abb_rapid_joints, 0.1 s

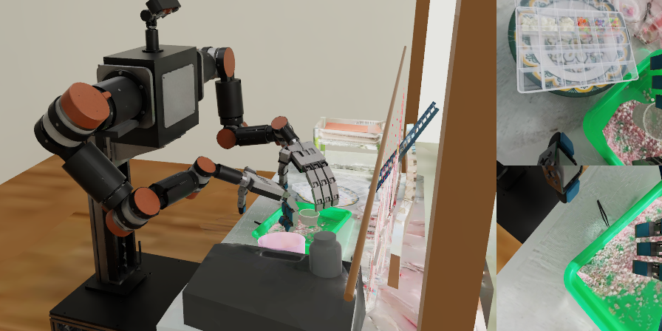R joints 131 -98 8 74 -14 -44 -117, 372 -27 53, -31 -16 -94, -94 -8 32, 112, tips -101 -44 147, -145 -176 141, -119 -197 137, -86 -208 136. L joints -95 -90 -89 96 -54 -53 -116, 461 187 69, -12 21 -97, 96 -24 -17, 145, tips -104 36 147, -160 209 124, -127 221 126, -95 235 126. Camera 942 -1679 868, -32 88 -34, 94 34 0
T_ROB_R: MoveAbsJ [131.2,-98.1,7.8,73.8,-13.6,-44.3,-117.2], vmax, fine, tool0;
T_ROB_R: g_MoveTo 112.3;
T_ROB_R: Set_thumb [-101.2,-43.6,146.8];
T_ROB_R: Set_index [-144.9,-175.7,140.7];
T_ROB_R: Set_middle [-118.9,-196.7,136.7];
T_ROB_R: Set_ring [-86.1,-207.7,136.4];
T_ROB_L: MoveAbsJ [-95.5,-90.5,-89.1,96.1,-54.2,-53.1,-116.0], vmax, fine, tool0;
T_ROB_L: g_MoveTo 145.0;
T_ROB_L: Set_thumb [-103.7,36.0,147.0];
T_ROB_L: Set_index [-159.8,208.9,123.8];
T_ROB_L: Set_middle [-126.6,221.1,126.1];
T_ROB_L: Set_ring [-95.0,235.2,126.5];

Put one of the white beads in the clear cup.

T_ROB_R: MoveAbsJ [132.6,-99.3,7.5,72.3,-12.2,-44.4,-117.5], vmax, fine, tool0;
T_ROB_R: g_MoveTo 107.9;
T_ROB_R: Set_index [-141.8,-171.7,142.0];
T_ROB_R: Set_middle [-114.4,-190.2,138.8];
T_ROB_R: Set_ring [-84.4,-205.0,137.1];
T_ROB_L: g_MoveTo 144.5;
T_ROB_L: Set_thumb [-104.3,35.6,147.1];
T_ROB_L: Set_index [-159.6,208.6,124.1];
T_ROB_L: Set_ring [-94.7,234.7,126.7];
